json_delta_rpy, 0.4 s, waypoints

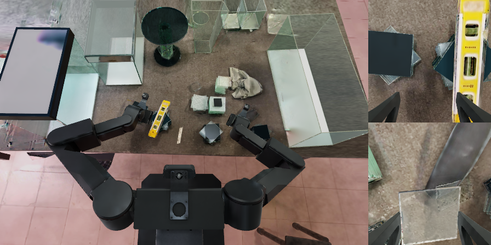R 405 -312 74, 30 -13 -94, -46 -89 -2, 62. L 428 187 147, 29 -10 -95, -34 -94 -1, 64. Camera 30 -9 1179, 33 -1 -94, -1 -100 1

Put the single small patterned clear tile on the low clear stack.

{"right": {"position": {"x": 2.1, "y": -1.7, "z": 7.7}, "rotation": {"roll": -0.4, "pitch": -0.7, "yaw": -0.1}, "grip": 0.51}, "left": {"position": {"x": -0.7, "y": -0.3, "z": 0.2}, "rotation": {"roll": 0.1, "pitch": 0.6, "yaw": -0.1}, "grip": 0.65}}
